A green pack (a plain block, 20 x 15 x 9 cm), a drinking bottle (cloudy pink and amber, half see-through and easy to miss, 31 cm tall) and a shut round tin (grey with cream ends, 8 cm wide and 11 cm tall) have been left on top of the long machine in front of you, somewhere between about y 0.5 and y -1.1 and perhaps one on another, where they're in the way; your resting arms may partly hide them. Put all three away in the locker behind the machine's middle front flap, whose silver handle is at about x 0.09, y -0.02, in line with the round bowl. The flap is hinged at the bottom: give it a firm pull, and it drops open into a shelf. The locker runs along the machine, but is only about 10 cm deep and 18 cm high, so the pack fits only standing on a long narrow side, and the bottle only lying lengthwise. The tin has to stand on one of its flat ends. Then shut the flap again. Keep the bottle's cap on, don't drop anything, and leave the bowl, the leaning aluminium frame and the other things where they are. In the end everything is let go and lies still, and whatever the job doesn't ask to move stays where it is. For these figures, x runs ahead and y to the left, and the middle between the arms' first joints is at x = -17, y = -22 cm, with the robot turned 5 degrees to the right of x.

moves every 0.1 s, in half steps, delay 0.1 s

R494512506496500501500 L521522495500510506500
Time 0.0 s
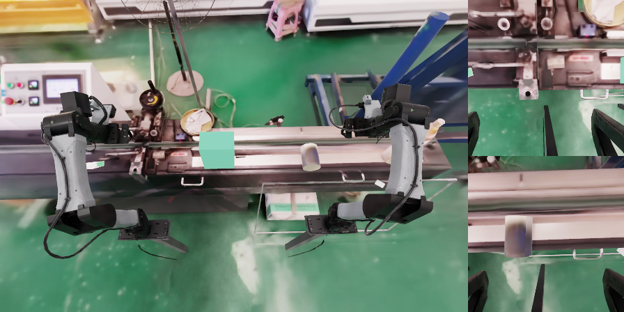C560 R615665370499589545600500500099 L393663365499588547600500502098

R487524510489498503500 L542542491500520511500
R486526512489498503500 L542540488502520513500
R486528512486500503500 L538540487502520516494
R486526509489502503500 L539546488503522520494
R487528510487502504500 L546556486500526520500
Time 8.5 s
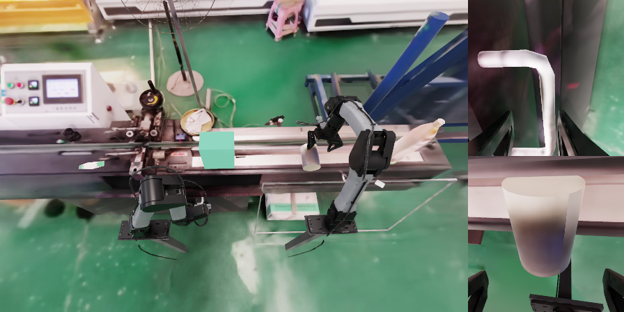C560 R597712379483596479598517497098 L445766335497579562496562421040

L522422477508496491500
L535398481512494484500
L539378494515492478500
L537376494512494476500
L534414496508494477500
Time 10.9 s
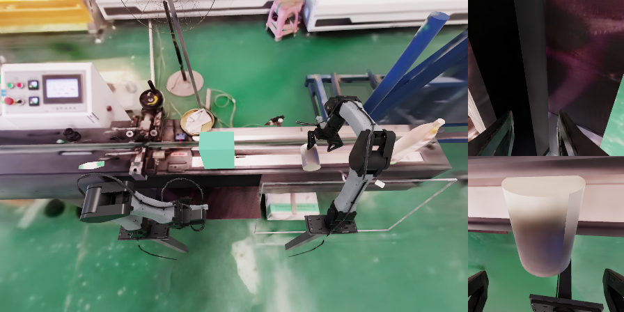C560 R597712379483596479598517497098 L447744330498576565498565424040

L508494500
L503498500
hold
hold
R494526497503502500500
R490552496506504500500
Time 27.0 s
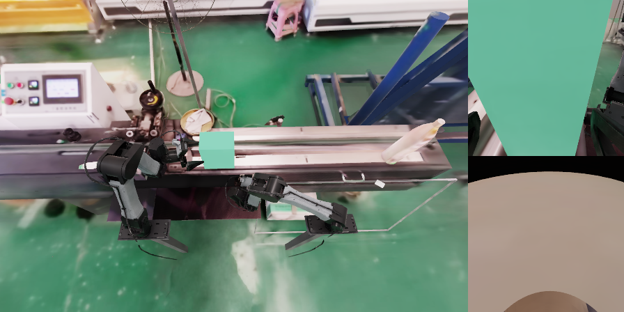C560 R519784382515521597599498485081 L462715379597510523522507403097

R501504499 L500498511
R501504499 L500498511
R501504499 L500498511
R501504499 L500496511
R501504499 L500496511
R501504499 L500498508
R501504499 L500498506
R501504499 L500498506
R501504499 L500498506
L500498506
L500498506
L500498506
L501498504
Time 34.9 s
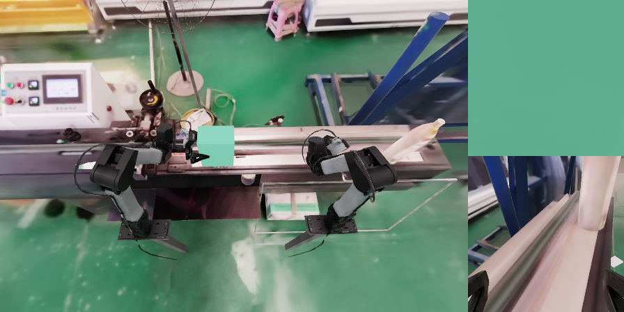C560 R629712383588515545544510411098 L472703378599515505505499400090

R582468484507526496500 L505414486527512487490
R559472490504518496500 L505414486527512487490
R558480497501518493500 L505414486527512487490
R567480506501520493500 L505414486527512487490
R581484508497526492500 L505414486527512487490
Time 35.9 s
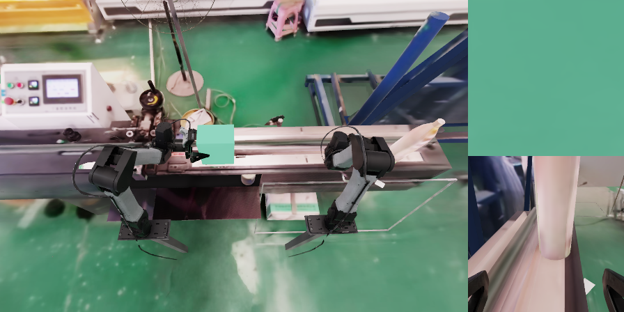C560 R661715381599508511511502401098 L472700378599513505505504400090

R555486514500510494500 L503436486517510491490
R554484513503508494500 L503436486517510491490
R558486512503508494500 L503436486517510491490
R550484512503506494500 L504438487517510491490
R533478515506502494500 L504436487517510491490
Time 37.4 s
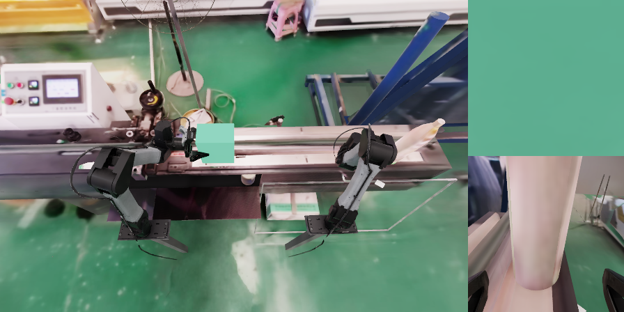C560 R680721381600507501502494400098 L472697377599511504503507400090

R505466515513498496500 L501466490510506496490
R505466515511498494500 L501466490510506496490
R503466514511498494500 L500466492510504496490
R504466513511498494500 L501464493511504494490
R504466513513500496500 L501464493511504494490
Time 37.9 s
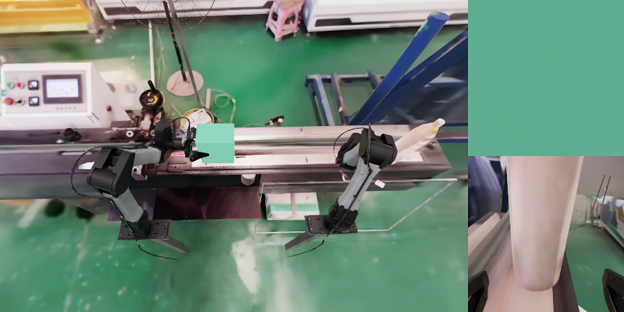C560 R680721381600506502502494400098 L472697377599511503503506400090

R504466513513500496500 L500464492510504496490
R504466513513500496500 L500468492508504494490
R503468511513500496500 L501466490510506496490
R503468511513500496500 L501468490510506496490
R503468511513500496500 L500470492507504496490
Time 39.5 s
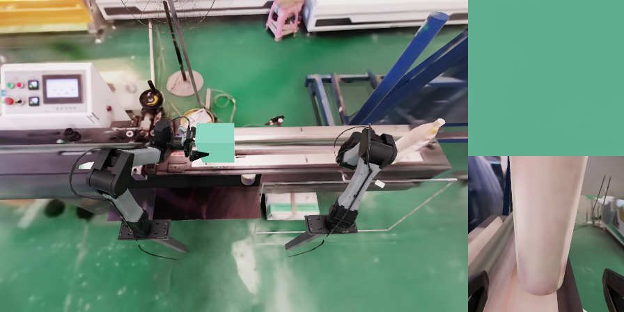C560 R680720382600506502502496400098 L472695377599510503502508400090

R500474503508500497500 L500476494507504496490
R500476503508500497500 L500478494507504496490
R500476503508500497500 L501478496506504497490
R500476503508500497500 L501480496506502497490
R500476503508500497500 L500480497506502497490
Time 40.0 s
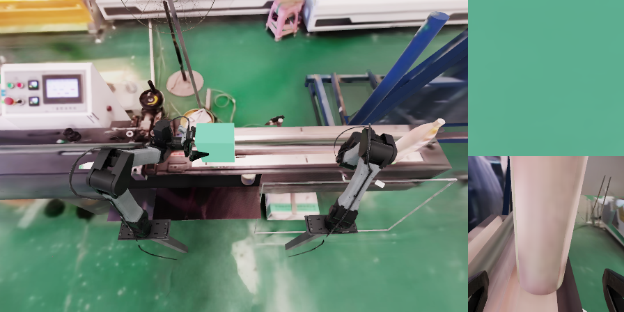C560 R680720382600506502502496400098 L473695377599510502501509400090

R500476503508500497500 L500480497506502497490
R500476503507500498500 L500480497506502497490
R500480503507500498500 L500480497506502497490
R500488503 L500480497506502497490
L500480497506502497490
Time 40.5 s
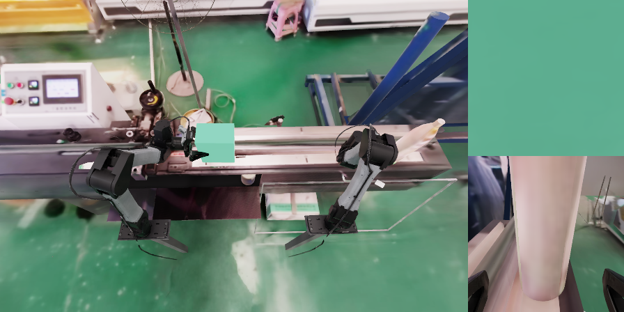C560 R680717382600504502502499400098 L473694376600509502501509400090

L500482497
L500488500
L500494500
hold
hold
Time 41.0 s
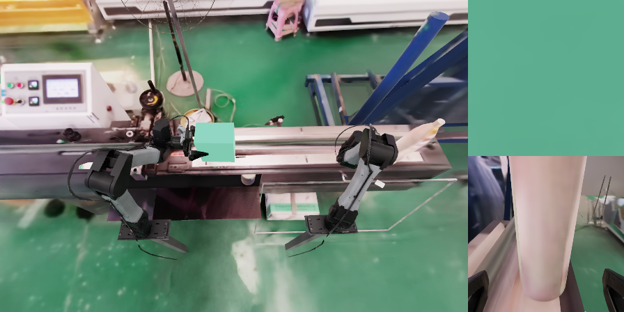C560 R680717383600505502502499400098 L473692376600508501500511401090

hold
L488486513494490503490
L476474522487484504490
L458460535480474506490
L442452552478464509490
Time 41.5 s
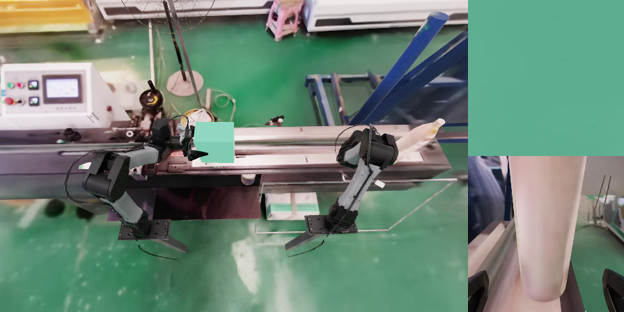C560 R680717383600505502502500400098 L471689375599510502502503400090

L428456561475456509490
L423458560475454509490
L422462550472454509490
L420464543470456508490
L420462534472458506490
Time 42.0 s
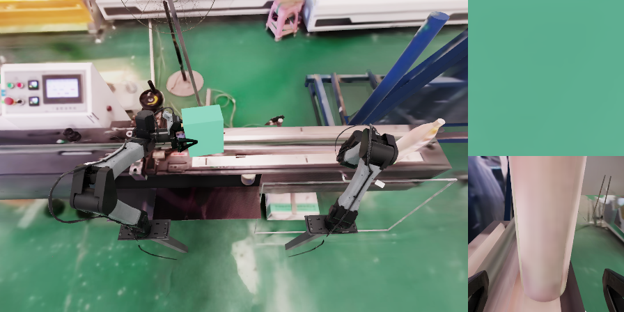C560 R680717383600505502502500400098 L457681383594521526530483406090

L417460529472458506490
L417460517473458505490
L418458510473460505490
L419460500473460502490
L422460495473462502490
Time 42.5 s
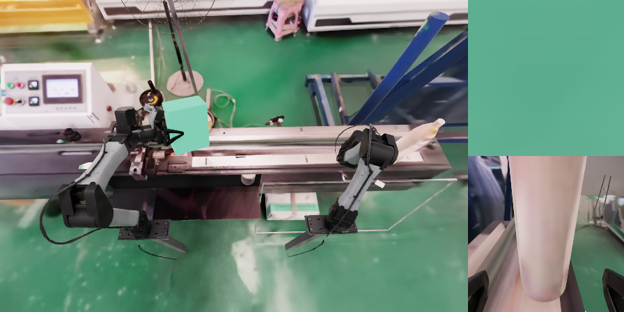C560 R680717383600505502502500400098 L441674384583533545555465424090

L422464486473462502490
L425466480475462501490
L426470473475462501490
L427474469475460501490
L430478463475460501490
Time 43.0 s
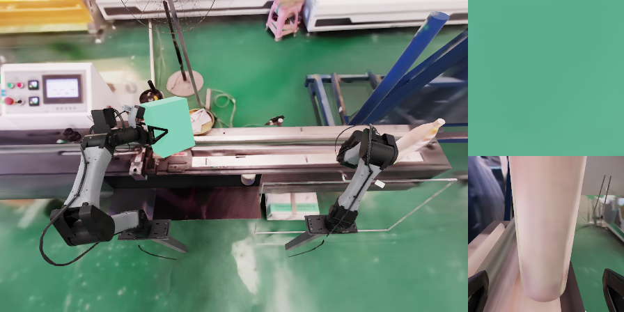C560 R680717383600505502502500400098 L426668376568546557573453451090

L431482462475460501490
L434488456473460499490
L435494455473460499490
L437500453473460499490
L440504453473460502490
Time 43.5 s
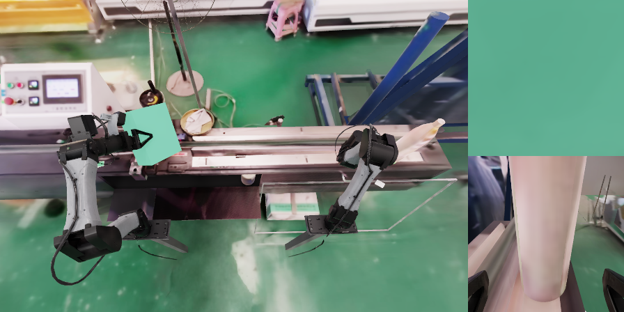C560 R680717383600505502502500400098 L414665364550559564584448483090

L440508453473460502490
L440512453473460502490
L438518455472458503490
L438522455470458502490
L434528456469458503490
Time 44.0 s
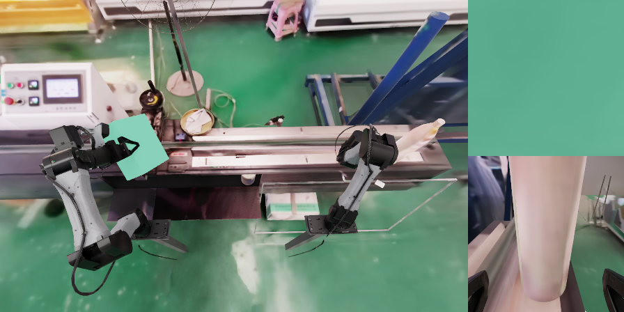C560 R680717383600505502502500400098 L402666350527572564585451520090

L430532458468458505490
L423540462468460508490
L417544462465460508490
L437538476473474505490
L436542477472476503490
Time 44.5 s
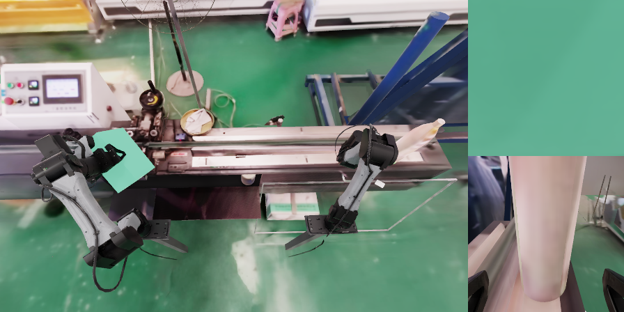C560 R680717383600505502502500400098 L391669342507582557579461546090

L427548477469476503490
L432550479469478501490
L427560472466478501490
L424566469463476498490
L432568470465478496490
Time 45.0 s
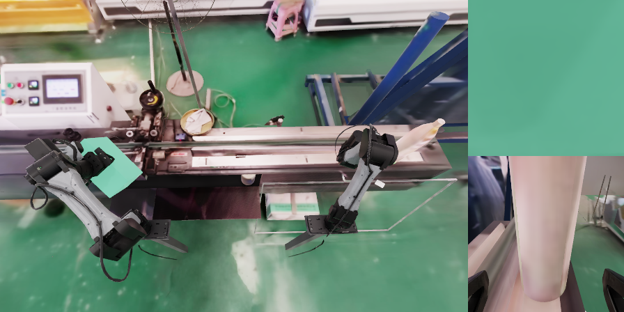C560 R680717383600505502502500400098 L380673338494587549572469563090

L430582469462476491490
L433594463460472487490
L443590464462474485490
L447598463460472481490
L450604463461468477490
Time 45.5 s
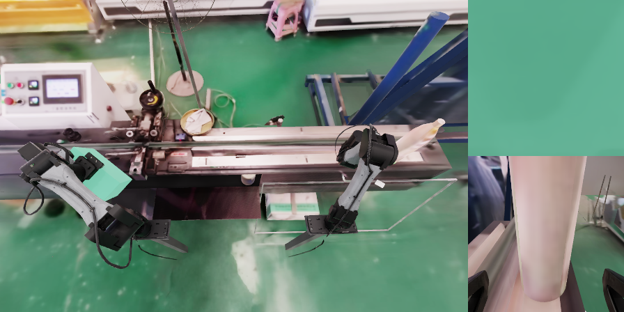C560 R680717383600505502502500400098 L368682335488592536561478576090

L457600464464470477490
L468608464464468474490
L475614465465466472490
L481606468467468474490
L491614466465466470490
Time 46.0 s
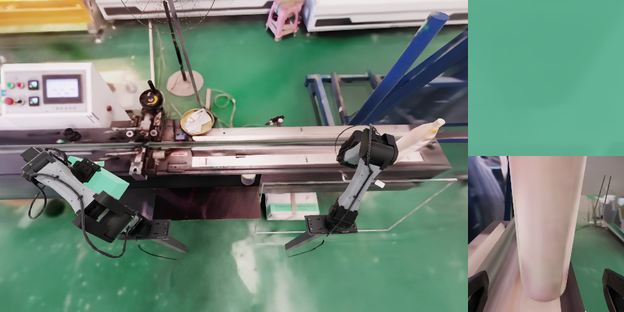C560 R680717383600505502502500400098 L360695334492596526545481587090

L499620469465464470490
L502616472467466468490
L514620469465468467490
L522622468465468470490
L526622467465468470490
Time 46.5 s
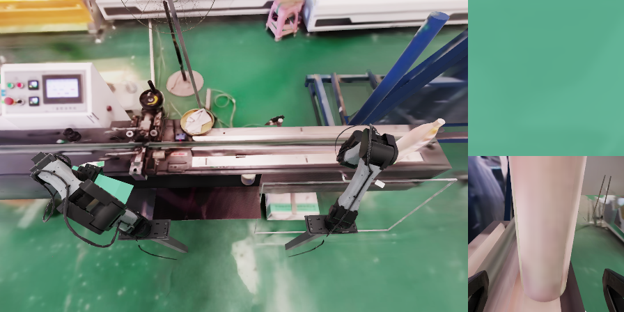C560 R680717383600505502502500400098 L357712336500598518524483596090

L536626462464470468490
L542626460463470470490
L546628458463472470490
L550628454463474472490
L551628452463478472490
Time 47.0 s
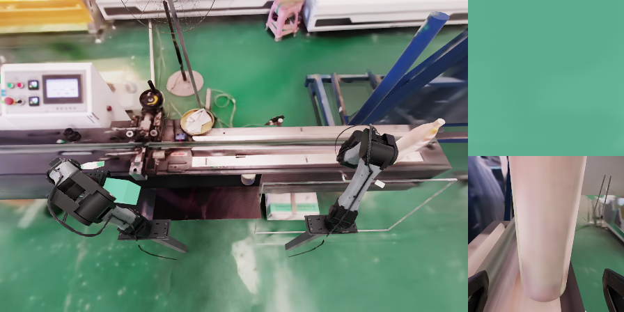C560 R680717383600505502502500400098 L359729337506599513507487599090

L551606449464484477490
L551604449467490479490
L547602451470494482490
L544586448470496482490
L548582444468498481490
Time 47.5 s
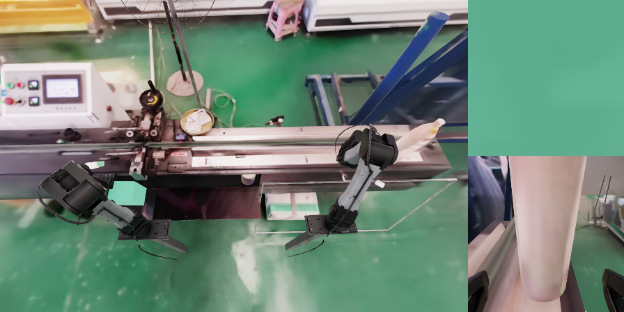C560 R680717383600505502502500400098 L360743339509599511500489599090

L547580445470498482490
L544576445471500484490
L548570441470500482490
L551566438470500482490
L548566438471502484490
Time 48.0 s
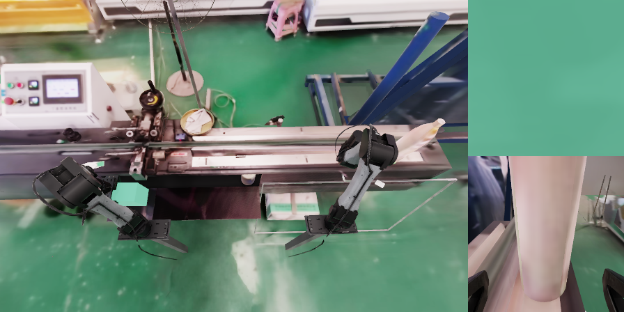C560 R680717383600505502502500400098 L359750341510599510499490599090

L550560437471502484490
L550556437471502484490
L550556437471502484490
L550558437471502484490
L552558437471502484490
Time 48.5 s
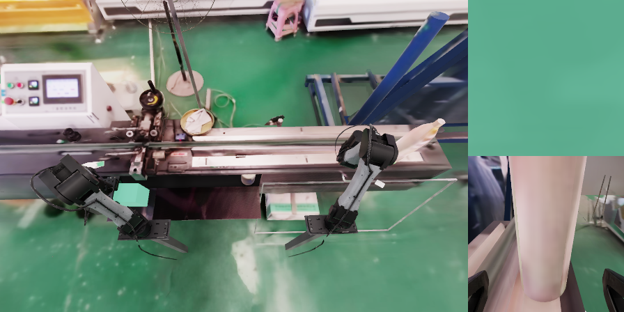C560 R680717383600505502502500400098 L358754342509599511499489599090

L555550434471502484490
L555544434471502484490
L554540432471500484490
L552540434471500484490
L552540434471502484490
L552540434471502484490
L552540434471502484490
L552540434471502484490
L554556430469502484490
L556574424466502484490
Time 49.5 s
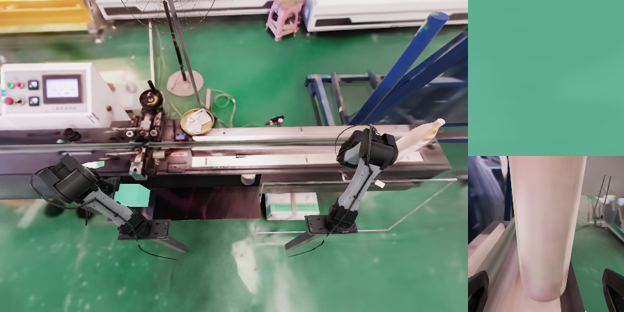C560 R680717383600505502502500400098 L359757341511599509499491600090

L555578425467502485490
L545568433471502489490
L540554441474500492490
L540544441476500491490
L538536443476500491490
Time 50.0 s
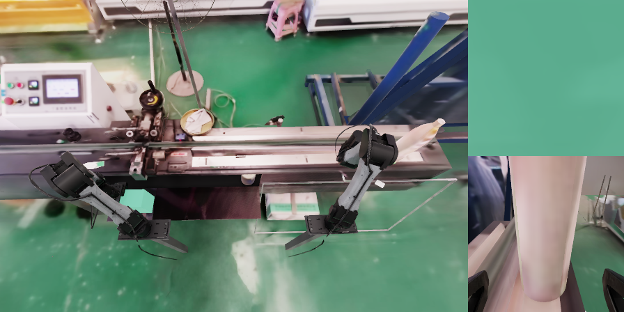C560 R680717383600505502502500400098 L362765338513599504499496600090

L541534443477500489490
L541534443477500489514
L541534443477500489508
L541534443477500489507
L545532438474500486500
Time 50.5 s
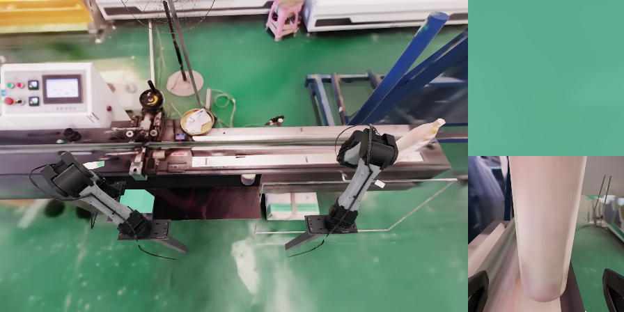C560 R680717383600505502502500400098 L362766337513599504499496600097

L534524447479500491500
L500500500500500500500
L500500500
L503500497
L503500494
L503500494
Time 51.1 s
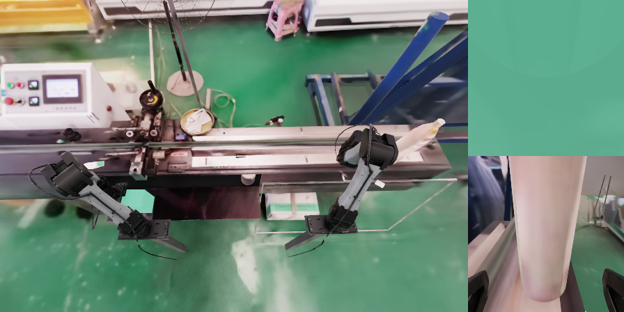C560 R680717383600505502502500400098 L363767337513599504499497600097

L503500497
L501500499
L500500500
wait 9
L500468497
L499432496
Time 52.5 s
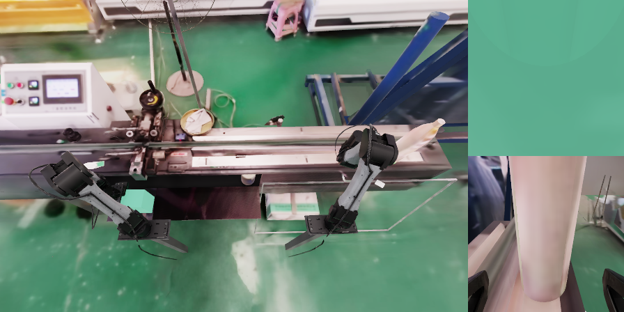C560 R680717383600505502502500400098 L364765337516599502499498600097

L490394499
L484374499506500508500
L473392477520498505500
L462416453531496499500
L463452437540498496478
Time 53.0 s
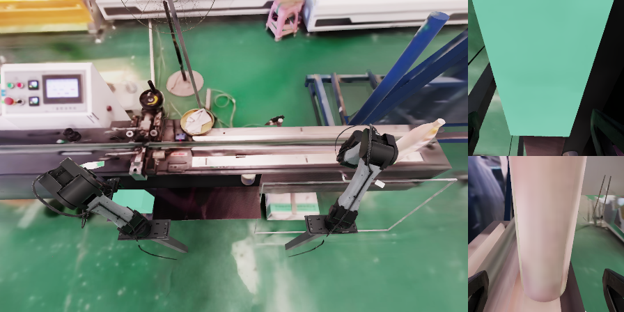C560 R680717383600505502502500400098 L361745332517598508493493600097

L471474441548504496478
L482496444554508499468
L497512442555512497478
L513534449555514495468
L519548457556514493477
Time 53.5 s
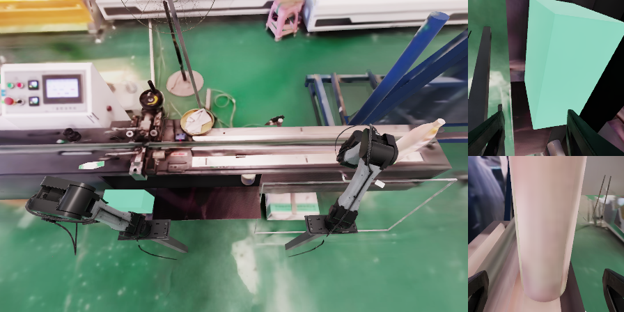C560 R680717383600505502502500400098 L355746315520590540483463592038

L529558470556514493467
L528562477558512497477
L524566487557508505479
L514568491554502510489
L506546497541502515500
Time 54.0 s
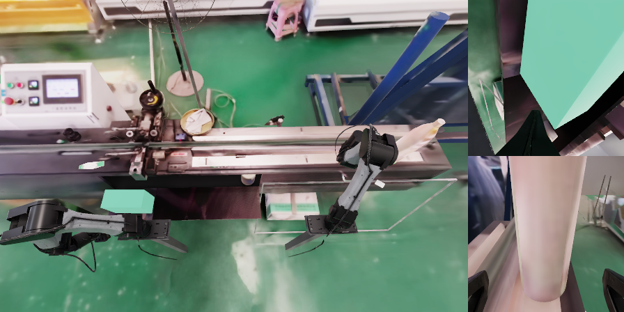C560 R680717383600505502502500400098 L361759309528571564477440577000

L504546507533500515500
L502550510527498518500
L506552511524496512500
L510542510523496508500
L502522507516498510500
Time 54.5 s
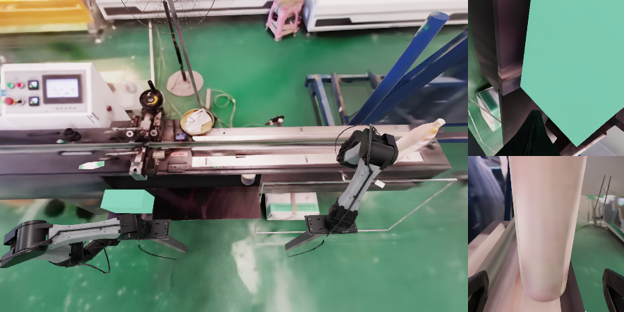C560 R680717383600505502502500400098 L363771310525561575478428566000

L499520507510498510500
L497518509509498508500
L502522510509498505500
L504518510507498504500
L504514510507498504500
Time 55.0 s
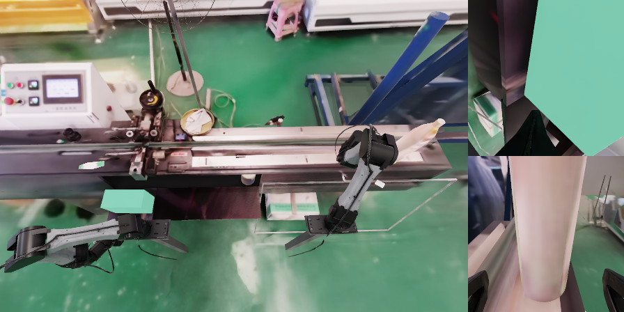C560 R680717383600505502502500400098 L363776311523559577479426563000

L503514511507498504500
L503514511507498504500
L503514511507498504500
L503506508506498506500
L503502508504498504500
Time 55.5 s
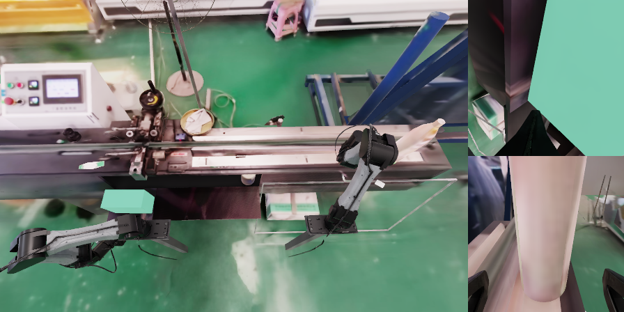C560 R680717383600505502502500400098 L363779311522559578479425563000

L503498508504500504500
L506496508
L506496508
L504496507
L504496507
L504496507
L504496507
L504496507
L506496506
L506498506
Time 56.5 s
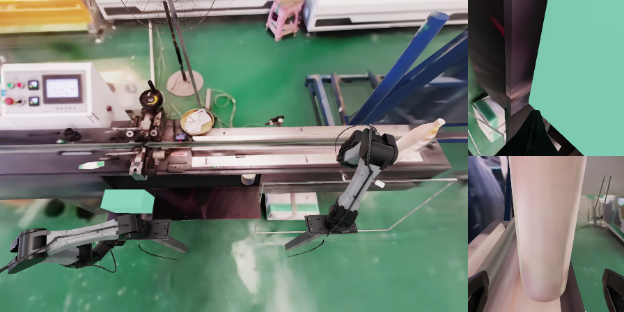C560 R680717383600505502502500400098 L363779311521558579480424562000

L504498504
L504500504
L506500503
L506500503
L506500503
L506500503
L506500503
L506500503
L506498503
L506498503
L506498503
L504498501
L504498501
L499508527
L495518551
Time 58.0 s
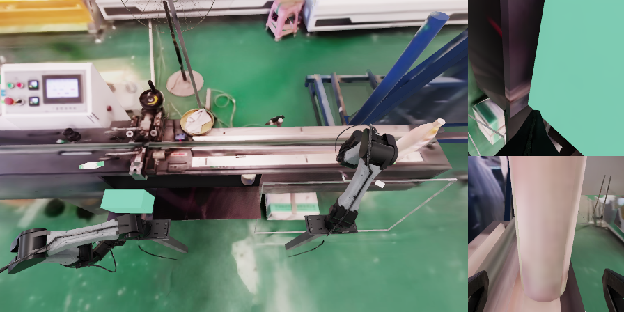C560 R680717383600505502502500400098 L362780312519559578483423562000

L499516574500498494500
L504508582501492487500
L506498581502488483500
L507492579502488480500
L507490573502488480500
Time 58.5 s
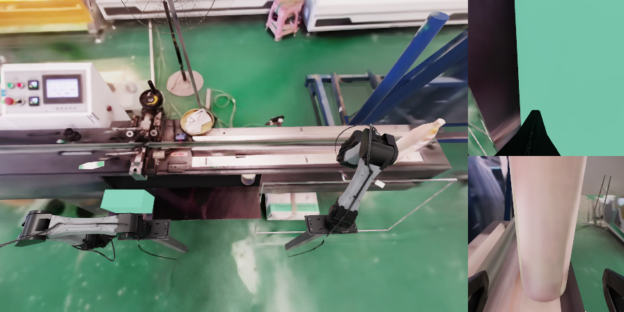C560 R680717383600505502502500400098 L361785327519561577490424564000

L506486572502488480500
L504482573504488482500
L503480575504488482500
L502478576504490482500
L499478576504490482500
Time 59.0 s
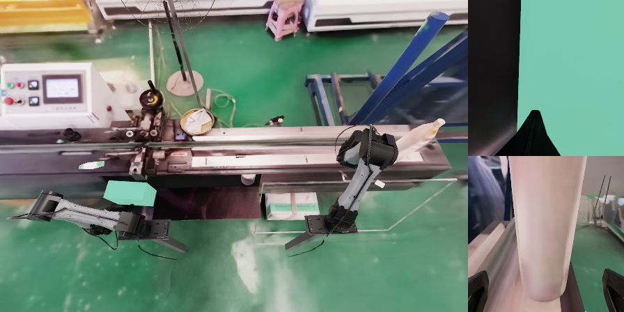C560 R680717383600505502502500400098 L361786340519562576488425565000

L497478578504490484500
L495480581504490484500
L496482579504492484500
L496484576501492484500
L499488571501492484500
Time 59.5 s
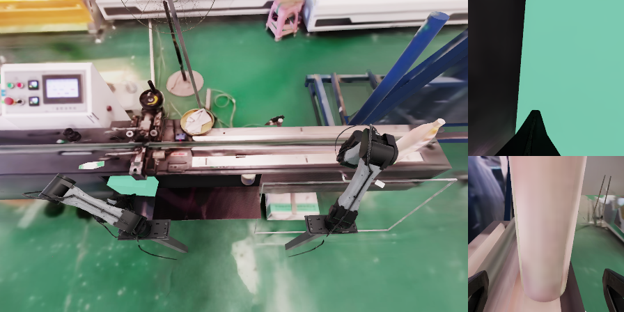C560 R680717383600505502502500400098 L362784354520561577486424564000

L496490568500492489500
L490494560500490492500
L488496555500492492500
L488500541498492493500
L485498538500494497500
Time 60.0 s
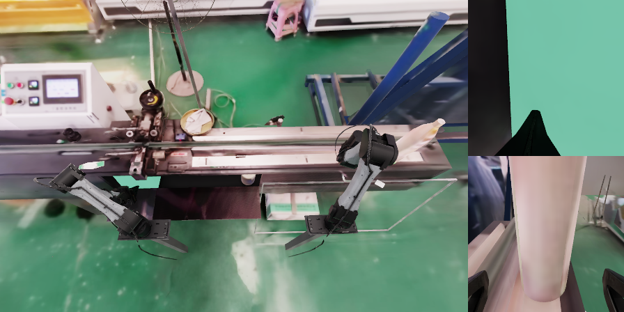C560 R680717383600505502502500400098 L363783365522559578481425563000

L485498536
L487498534
L486498531
L486496531
L487496537
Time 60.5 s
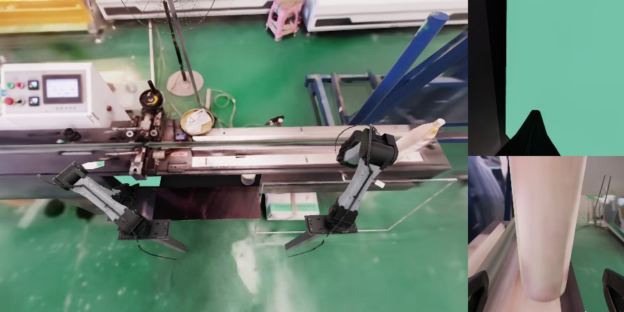C560 R680717383600505502502500400098 L364784367522560577478426564000

L487494540504498504500
L484492540506498506500
L484490540506500506500
L484488540507502507500
L484488540509504508500
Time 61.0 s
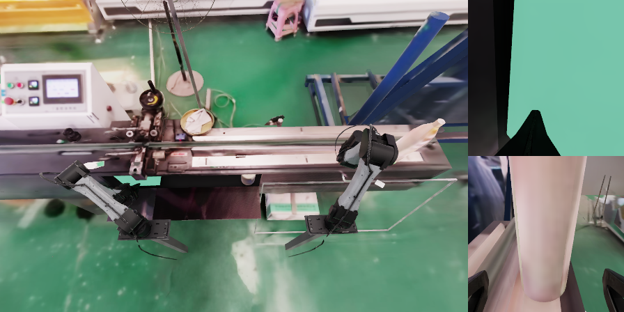C560 R680717383600505502502500400098 L364785367521560577475427564000

L484486540507504510500
L484486540507506510500
L484486540507506510500
L484486540509506508500
L484484540509506508500
R521500501503500500500 L480478512507506510500
R544500501507500501500 L478472482507506510500
R550500503510498501500 L475470471507506510500
